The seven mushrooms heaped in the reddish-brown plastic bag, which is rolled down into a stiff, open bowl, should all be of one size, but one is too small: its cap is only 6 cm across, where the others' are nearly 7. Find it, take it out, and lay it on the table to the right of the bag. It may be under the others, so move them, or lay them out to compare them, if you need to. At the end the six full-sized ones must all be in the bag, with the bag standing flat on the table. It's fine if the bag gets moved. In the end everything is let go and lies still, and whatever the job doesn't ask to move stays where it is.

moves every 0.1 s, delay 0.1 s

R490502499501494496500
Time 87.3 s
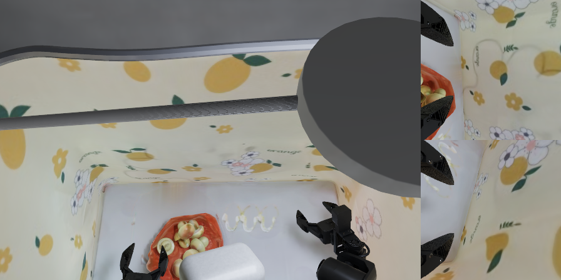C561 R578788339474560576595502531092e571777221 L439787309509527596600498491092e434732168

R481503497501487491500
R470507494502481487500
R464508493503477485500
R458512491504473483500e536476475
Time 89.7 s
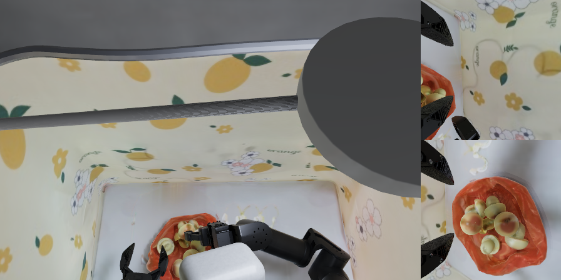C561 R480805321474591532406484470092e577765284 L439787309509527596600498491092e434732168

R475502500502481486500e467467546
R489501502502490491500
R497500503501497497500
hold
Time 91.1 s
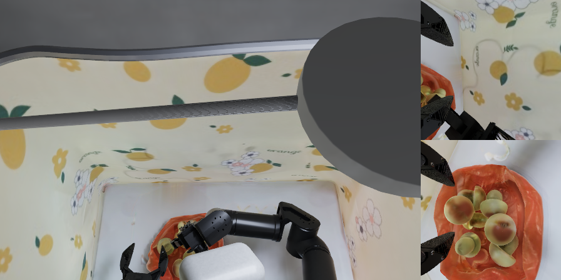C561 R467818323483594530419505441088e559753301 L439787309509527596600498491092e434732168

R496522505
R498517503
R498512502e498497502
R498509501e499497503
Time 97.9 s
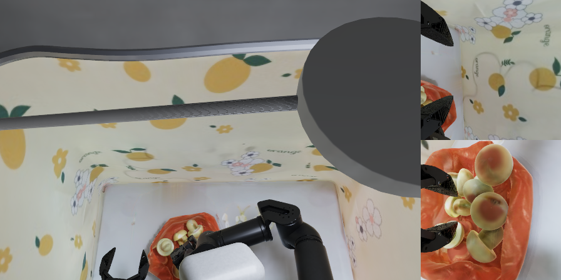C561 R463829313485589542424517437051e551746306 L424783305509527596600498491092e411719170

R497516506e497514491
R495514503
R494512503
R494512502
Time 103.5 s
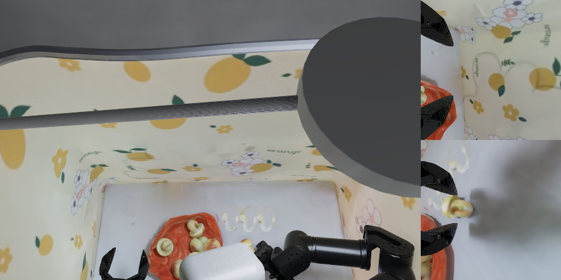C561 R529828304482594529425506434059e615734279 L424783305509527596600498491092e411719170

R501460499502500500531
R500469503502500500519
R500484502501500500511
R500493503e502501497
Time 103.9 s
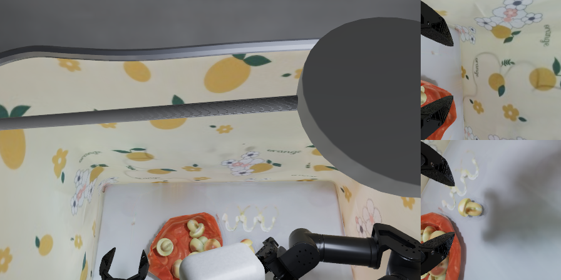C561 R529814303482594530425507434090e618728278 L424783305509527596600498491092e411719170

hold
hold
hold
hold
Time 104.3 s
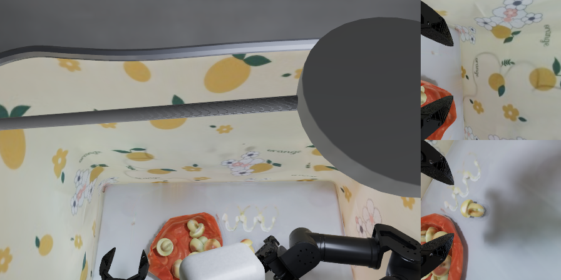C561 R529813303482594530425507434092e618729278 L424783305509527596600498491092e411719170

hold
hold
hold
hold
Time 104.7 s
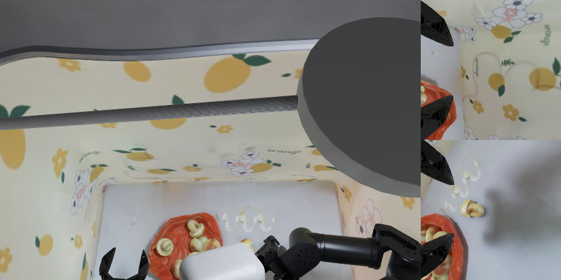C561 R529813303482594530425507434092e618729278 L424783305509527596600498491092e411719170

hold
hold
hold
hold
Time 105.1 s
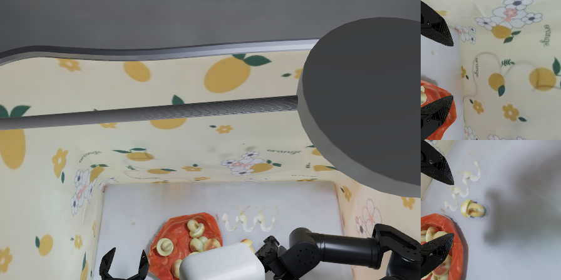C561 R529813303482594530425507434092e618729278 L424783305509527596600498491092e411719170

hold
hold
hold
hold
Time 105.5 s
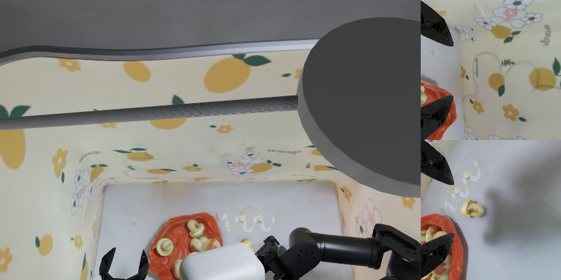C561 R529813303482594530425507434092e618729278 L424783305509527596600498491092e411719170

done
